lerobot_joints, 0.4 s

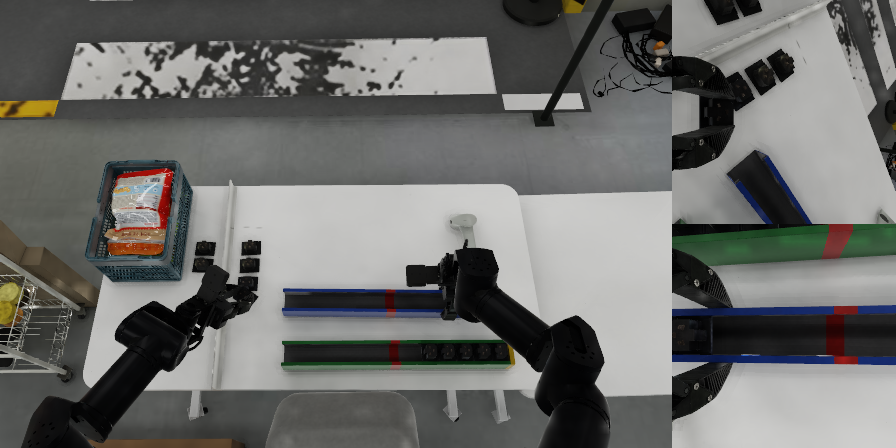R joints -54 -35 78 -66 10 33 61, 486 -277 40, 0 0 -100, 100 -5 0, 62. L joints -33 53 -55 -86 48 30 -7, 517 247 75, 51 -35 -78, -58 -81 -2, 32. Camera 70 6 1362, 45 0 -90, -4 -100 -1
{"right_j1.pos": -53.8, "right_j2.pos": -35.0, "right_j3.pos": 78.0, "right_j4.pos": -66.5, "right_j5.pos": 9.8, "right_j6.pos": 33.3, "right_j7.pos": 60.9, "right_grip.pos": 66, "left_j1.pos": -32.9, "left_j2.pos": 52.5, "left_j3.pos": -55.3, "left_j4.pos": -86.0, "left_j5.pos": 48.5, "left_j6.pos": 30.3, "left_j7.pos": -7.2, "left_grip.pos": 34}

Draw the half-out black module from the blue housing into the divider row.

{"right_j1.pos": -53.8, "right_j2.pos": -35.0, "right_j3.pos": 78.0, "right_j4.pos": -66.5, "right_j5.pos": 9.8, "right_j6.pos": 33.3, "right_j7.pos": 60.9, "right_grip.pos": 23, "left_j1.pos": -24.5, "left_j2.pos": 46.8, "left_j3.pos": -45.2, "left_j4.pos": -87.4, "left_j5.pos": 57.1, "left_j6.pos": 34.3, "left_j7.pos": 11.7, "left_grip.pos": 0}
